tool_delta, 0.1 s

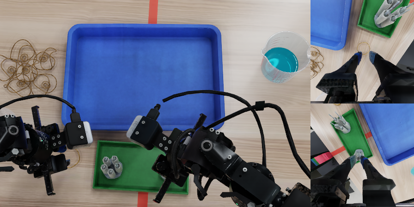R 20 804 165, -26 95 15, 49 0 87, 13. L -179 861 182, 26 96 6, 25 -1 -97, 19. Camera 900, 0 95 32, 100 0 0

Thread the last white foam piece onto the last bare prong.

R501499500500500500515 L500500500500500500540
